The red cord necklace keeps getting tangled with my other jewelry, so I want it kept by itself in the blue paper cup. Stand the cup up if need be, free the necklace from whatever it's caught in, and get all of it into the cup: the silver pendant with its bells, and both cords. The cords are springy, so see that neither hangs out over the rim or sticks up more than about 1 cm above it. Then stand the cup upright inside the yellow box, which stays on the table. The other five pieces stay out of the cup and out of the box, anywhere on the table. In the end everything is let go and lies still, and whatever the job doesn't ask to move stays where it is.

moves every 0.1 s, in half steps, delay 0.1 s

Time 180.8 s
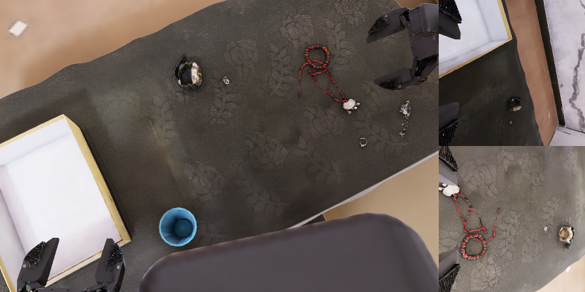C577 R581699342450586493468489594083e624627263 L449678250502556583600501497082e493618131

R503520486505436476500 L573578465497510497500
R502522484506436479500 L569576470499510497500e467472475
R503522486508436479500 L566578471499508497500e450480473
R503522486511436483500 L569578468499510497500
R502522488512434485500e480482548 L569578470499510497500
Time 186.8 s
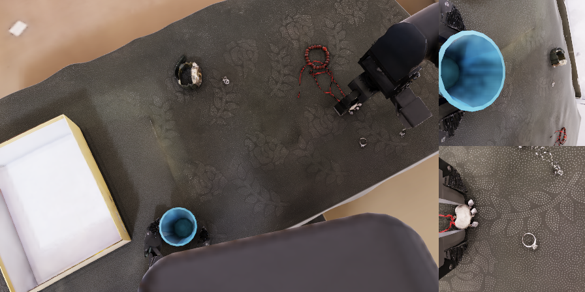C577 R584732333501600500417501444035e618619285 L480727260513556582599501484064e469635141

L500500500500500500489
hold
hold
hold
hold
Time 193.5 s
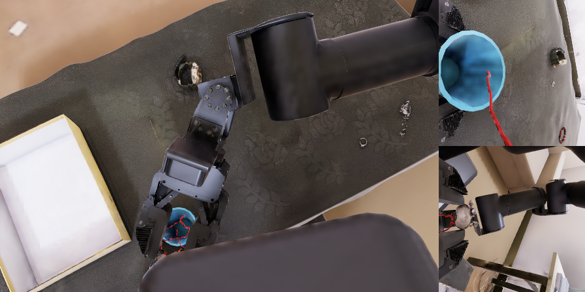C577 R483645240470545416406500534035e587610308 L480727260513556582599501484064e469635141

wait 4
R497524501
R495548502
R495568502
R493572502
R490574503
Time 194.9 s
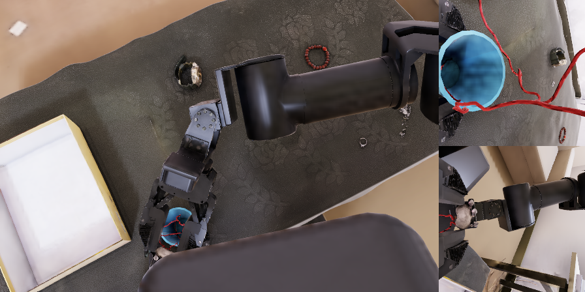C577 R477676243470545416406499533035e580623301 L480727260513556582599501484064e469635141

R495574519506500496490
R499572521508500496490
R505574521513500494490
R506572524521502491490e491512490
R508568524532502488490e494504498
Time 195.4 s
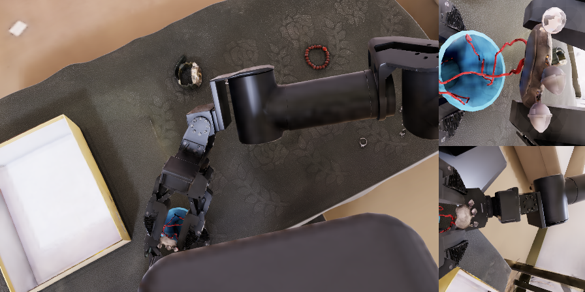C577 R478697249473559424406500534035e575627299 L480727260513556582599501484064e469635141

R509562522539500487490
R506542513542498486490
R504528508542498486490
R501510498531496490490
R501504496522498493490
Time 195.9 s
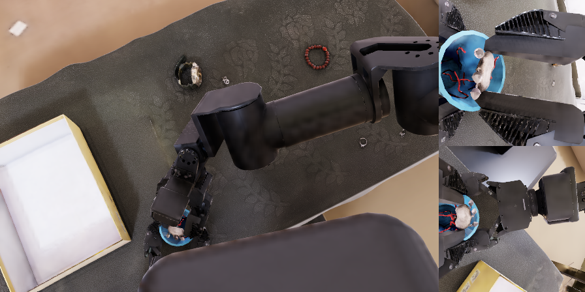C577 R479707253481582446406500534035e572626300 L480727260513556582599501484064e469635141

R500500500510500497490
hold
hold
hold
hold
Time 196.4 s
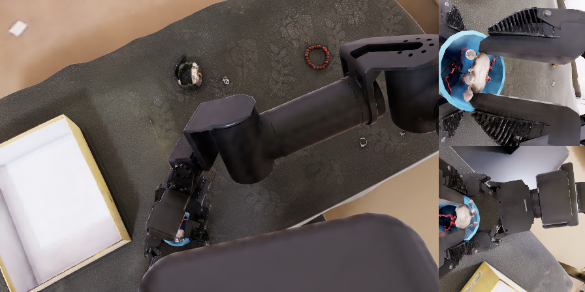C577 R479707252482585450406500534035e570625300 L480727260513556582599501484064e469635141

hold
hold
hold
hold
hold
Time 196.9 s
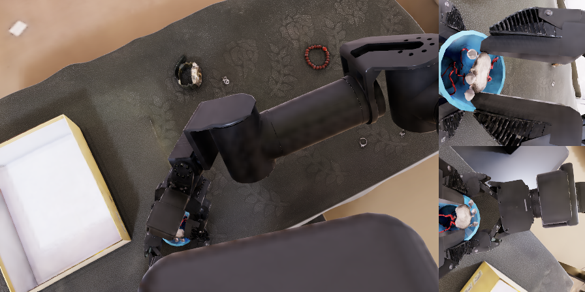C577 R479707253482585450406500534035e570625301 L480727260513556582599501484064e469635141

hold
hold
hold
hold
hold
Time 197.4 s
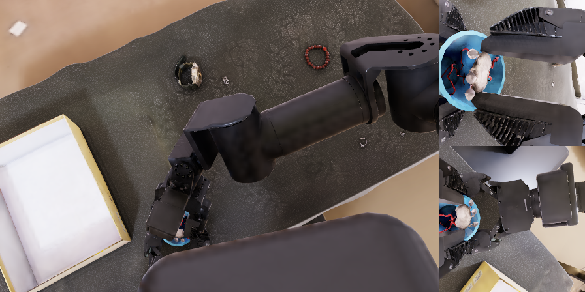C577 R479707253482584450406500534035e570625301 L480727260513556582599501484064e469635141

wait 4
R503500503
R504500508
R502502507500500500516
R500502504500500500516
R501502503501500498513
R501502503501500498506
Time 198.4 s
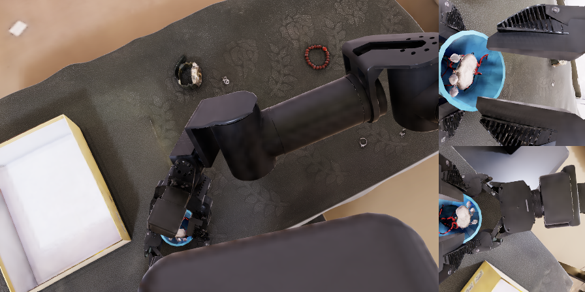C577 R480707253482584449406500534048e571625301 L480727260513556582599501484064e469635141

hold
hold
hold
hold
hold
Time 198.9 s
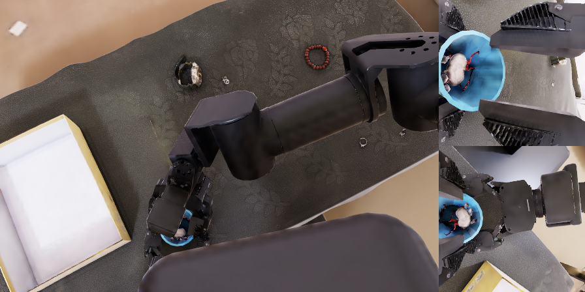C577 R480707254482585450406500534049e571624301 L480727260513556582599501484064e469635141

hold
R504476512
R508450524
R522432551501508503500
R539432568501516503500
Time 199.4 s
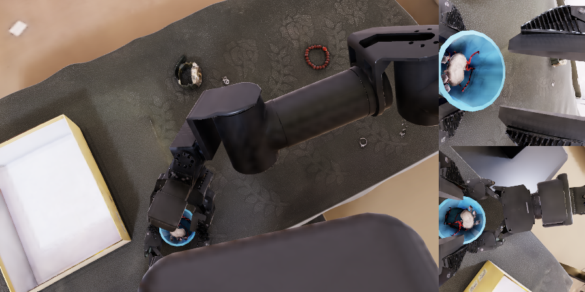C577 R484698260481585450407501537049e579620303 L480727260513556582599501484064e469635141

R562444587502526501500
R570452594501530503500
R571460595501532503500e613468484
R566462586501530503500e601472476
R550470559499522502500
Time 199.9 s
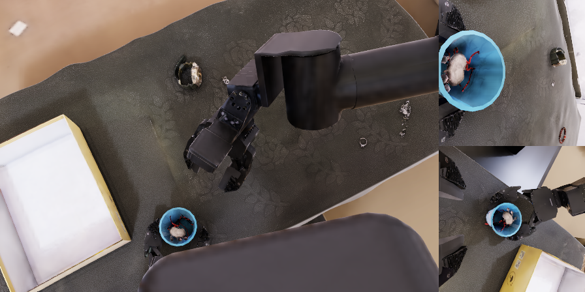C577 R499688281469585457419500558049e598612304 L480727260513556582599501484064e469635141

R535480545500516500500
R515490518500508500500
R504496506
R500498496
hold
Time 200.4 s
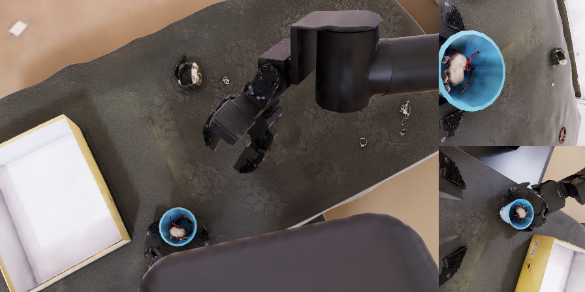C577 R504686287467585459423500564049e606609302 L480727260513556582599501484064e469635141

hold
hold
hold
hold
hold
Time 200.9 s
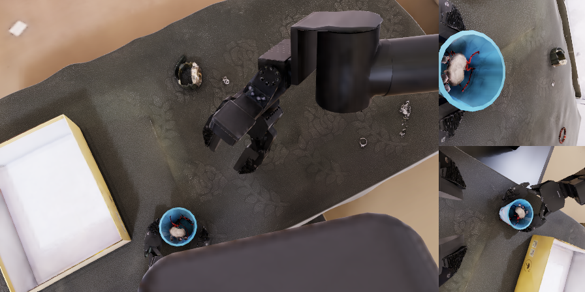C577 R504685287466585459423500564049e606609302 L480727260513556582599501484064e469635141

hold
hold
hold
hold
hold
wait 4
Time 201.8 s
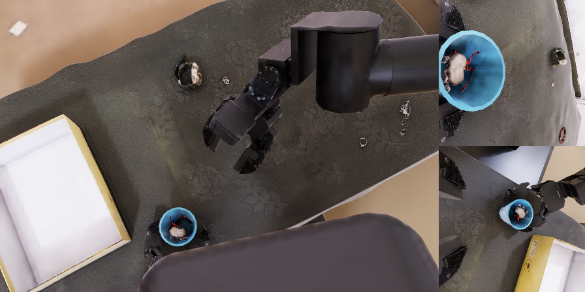C577 R504685287466585459423500564049e606609302 L480727260513556582599501484064e469634140

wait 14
L499470504
L495440507
L489408511502498501490
L488396510
L482388513500496500490
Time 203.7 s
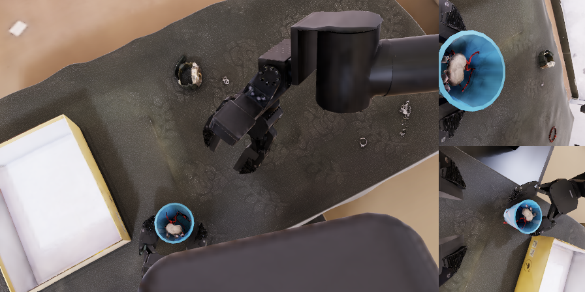C577 R504685287466585459423500564049e606609302 L478708262512556582599501485064e468630136

L477388515
L452402525501494498490
L425416534502490501490e503504503
L397450543501486503490
L381474550502486501490
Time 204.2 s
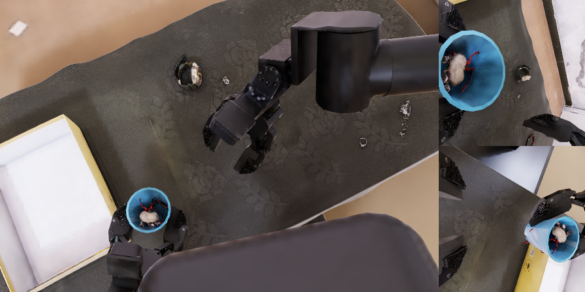C577 R504685287466585459423500564049e606609302 L463689270506556582600500492064e466630137

L369494549502486501490
L364500550501484503490
L366504550501484503490
L368500551501486503490
L369502549502486501490
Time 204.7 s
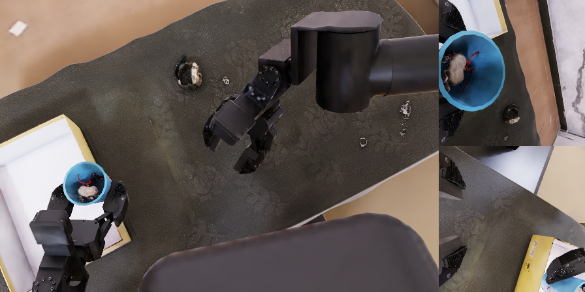C577 R504685287466585459423500564049e606609302 L431690281496556583600500504064e460640150

L368500551502484501490
L376502548499486502490
L385500545501488503490
L413500534502490501490
L438500524500492500490
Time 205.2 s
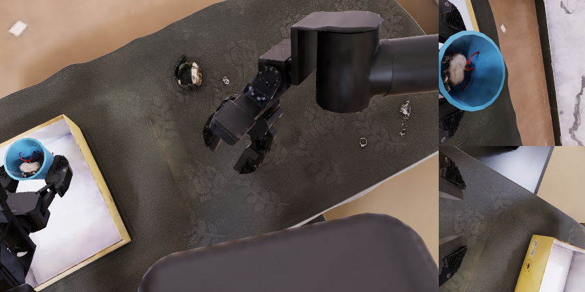C577 R504685287466585459423500564049e606609302 L407691290488556582599501514064e452645163

L470498512
L485498505
hold
hold
hold
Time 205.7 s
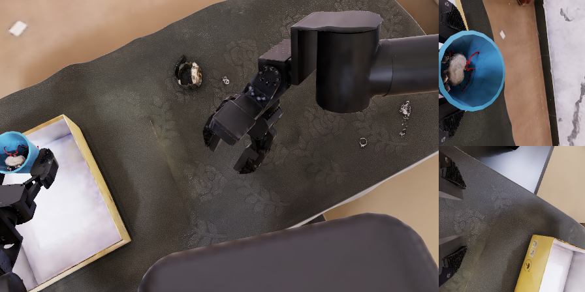C577 R504685287466585459423500564049e606609302 L403691292487556582599501516064e450646167

hold
L498530499
L500560500
L505592498
L507602498
L505604498
L504602500
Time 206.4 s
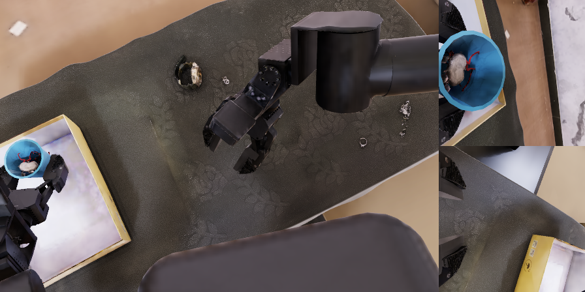C577 R504685287466585459423500564049e606609302 L402711292486556582599501516064e452648170

L504580501
L506562502
L503540503
L504532501
L504516501
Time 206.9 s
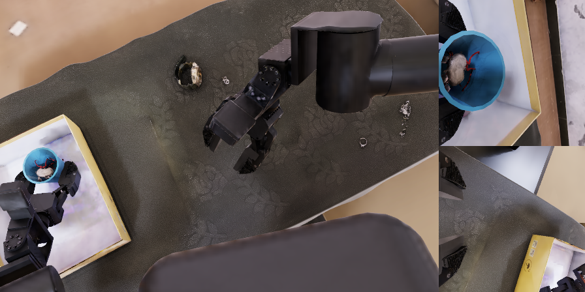C577 R504685287466585459423500564049e606609302 L402725292486556582599501516064e452649175

L504506501e491498501
L504502501e492498499
hold
hold
hold
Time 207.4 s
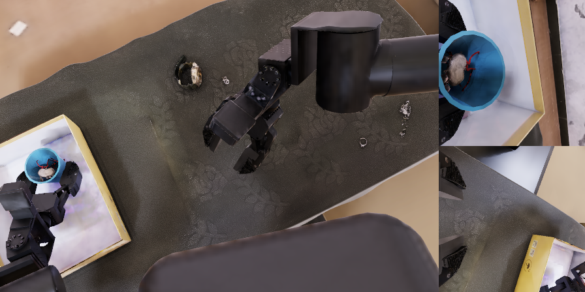C577 R504685287466585459423500564049e606609302 L403726292486556582599501516064e451649175

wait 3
L502502501500500500519
L502502501500500500519
L500502500500500500516
L498498499500500500509
hold
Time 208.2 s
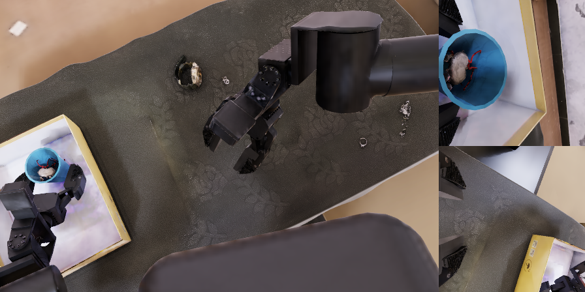C577 R504685287466585459423500564049e606609302 L403727292487556582599500516082e451649174

hold
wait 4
L504486478
L507472458
L509458441
L511450436
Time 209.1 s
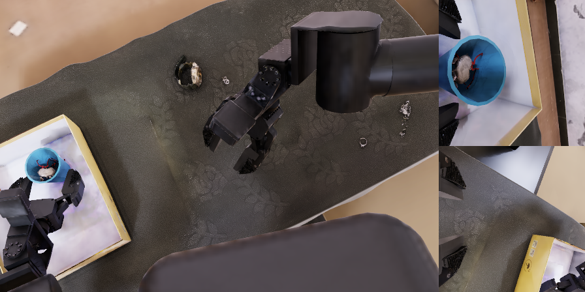C577 R504685287466585459423500564049e606609302 L404721286487556582599500516083e452647167

L507422447
L505400459
L501384475
L501386479
L501412485
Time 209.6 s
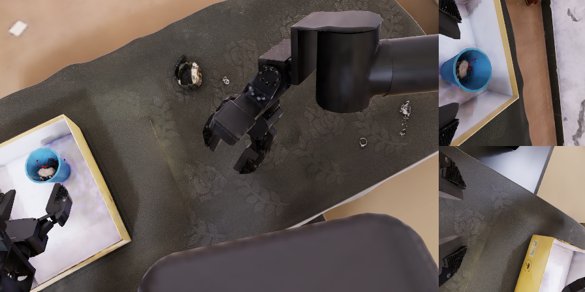C577 R504685287466585459423500564049e606609302 L406694277487556582599500516083e453641153

L499436491
L498472493
L499490497
hold
hold
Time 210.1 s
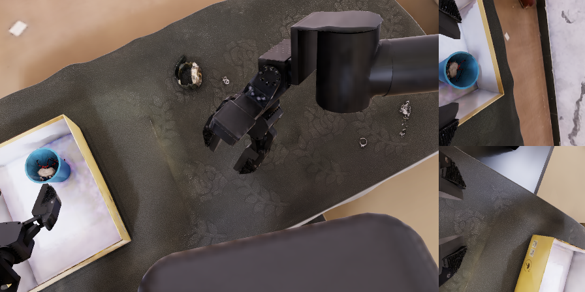C577 R504685287466585459423500564049e606609302 L405688276487556582599501516083e453639150

hold
hold
hold
hold
hold
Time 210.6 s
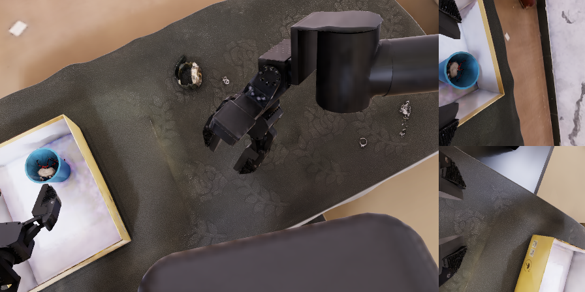C577 R504685287466585459423500564049e606609302 L405689276487556582599501516083e453639150

hold
hold
hold
hold
hold
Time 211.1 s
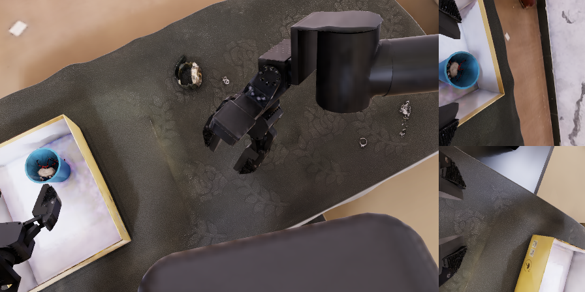C577 R504685287466585459423500564049e606609302 L405689276487556582599501516083e453639150

done
